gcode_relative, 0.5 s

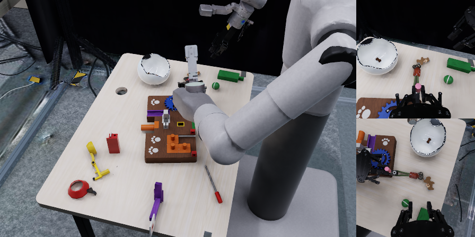R 309 -302 152, 47 17 -87, 34 -94 0, 34. L 372 -167 92, 24 -82 -51, -95 -31 5, 12. Camera 167 853 984, 17 -67 -72, -97 -24 0

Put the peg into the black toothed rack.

T1 G91 G1 X0.0 Y0.0 Z0.0 A0.0 B0.0 C0.0 S33.7
T2 G91 G1 X4.5 Y-4.6 Z-0.5 A0.2 B-2.5 C-2.6 S0.0
